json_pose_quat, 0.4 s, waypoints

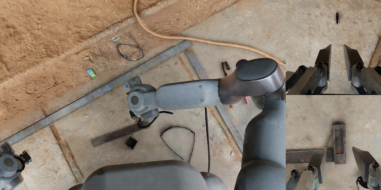R 318 -21 48, 1 1 -100, 27 -96 -1, 42. L 179 402 110, 12 8 -99, 58 -81 1, 18. Camera 91 -1 1436, 21 -2 -98, -9 -100 0
{"right": {"position": [0.318, -0.021, 0.048], "rotation": [0.003, -0.991, -0.134, -0.004], "gripper": 0.042}, "left": {"position": [0.179, 0.402, 0.110], "rotation": [0.019, -0.950, -0.304, -0.070], "gripper": 0.018}}

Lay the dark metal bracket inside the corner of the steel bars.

{"right": {"position": [0.318, -0.023, 0.012], "rotation": [0.000, -0.990, -0.138, -0.002], "gripper": 0.038}, "left": {"gripper": 0.019}}
